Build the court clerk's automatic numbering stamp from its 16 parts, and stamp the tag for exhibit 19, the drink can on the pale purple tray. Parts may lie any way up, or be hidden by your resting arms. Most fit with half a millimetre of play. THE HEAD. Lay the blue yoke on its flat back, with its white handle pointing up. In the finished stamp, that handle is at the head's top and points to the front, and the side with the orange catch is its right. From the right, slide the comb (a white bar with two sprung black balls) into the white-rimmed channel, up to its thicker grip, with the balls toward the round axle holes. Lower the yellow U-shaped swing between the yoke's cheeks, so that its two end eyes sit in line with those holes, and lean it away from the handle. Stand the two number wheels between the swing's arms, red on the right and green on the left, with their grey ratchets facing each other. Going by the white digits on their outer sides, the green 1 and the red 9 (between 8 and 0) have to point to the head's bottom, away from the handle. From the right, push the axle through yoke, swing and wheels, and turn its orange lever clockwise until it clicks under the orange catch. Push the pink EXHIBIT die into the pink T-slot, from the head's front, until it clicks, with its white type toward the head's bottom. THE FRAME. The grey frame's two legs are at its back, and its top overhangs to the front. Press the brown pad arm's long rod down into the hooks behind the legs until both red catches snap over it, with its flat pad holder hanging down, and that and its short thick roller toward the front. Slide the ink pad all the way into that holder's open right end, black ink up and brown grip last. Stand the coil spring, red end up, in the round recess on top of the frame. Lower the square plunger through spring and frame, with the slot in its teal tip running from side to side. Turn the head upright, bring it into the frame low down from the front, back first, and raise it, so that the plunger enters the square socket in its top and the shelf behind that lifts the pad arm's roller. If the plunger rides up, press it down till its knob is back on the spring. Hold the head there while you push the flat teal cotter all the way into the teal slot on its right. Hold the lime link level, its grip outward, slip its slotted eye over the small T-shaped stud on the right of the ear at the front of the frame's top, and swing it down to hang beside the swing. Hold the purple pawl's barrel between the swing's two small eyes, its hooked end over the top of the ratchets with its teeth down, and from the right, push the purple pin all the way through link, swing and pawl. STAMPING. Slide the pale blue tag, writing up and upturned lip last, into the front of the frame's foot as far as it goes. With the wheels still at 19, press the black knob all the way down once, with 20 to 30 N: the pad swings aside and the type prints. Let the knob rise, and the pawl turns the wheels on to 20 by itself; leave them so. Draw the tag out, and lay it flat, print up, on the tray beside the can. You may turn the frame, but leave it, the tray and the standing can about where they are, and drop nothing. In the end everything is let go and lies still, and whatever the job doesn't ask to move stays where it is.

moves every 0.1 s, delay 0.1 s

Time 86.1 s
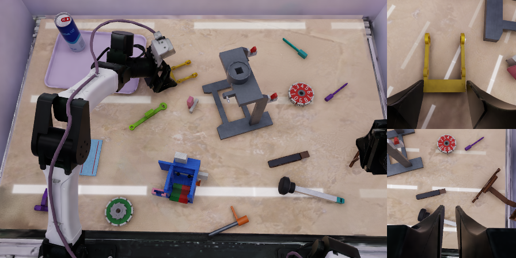C568 R584658310495557582600500506016 L481721385580550534542495409057

L501470502506501499490
L501470502506501499490
L501472503506501499490
L501480502505501499490
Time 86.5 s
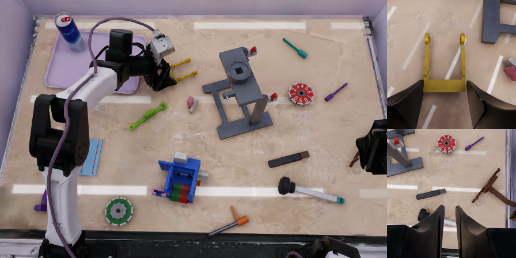C568 R584658310495557582600500506016 L481716385580548535542497409057

L501492501
L501503499
L501508499
L501508499
